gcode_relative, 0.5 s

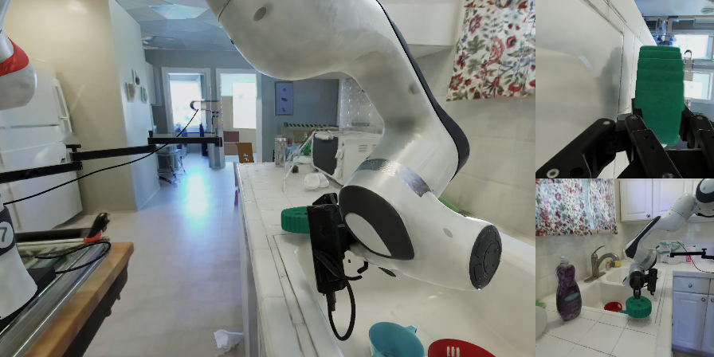R 560 112 253, -22 93 -28, -6 27 96, 34. Camera 364 -405 498, 18 95 -25, 98 -19 -1

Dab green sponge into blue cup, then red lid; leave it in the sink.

G91 G1 X5.9 Y-8.7 Z5.7 A-2.7 B-0.2 C-0.1 S0.2
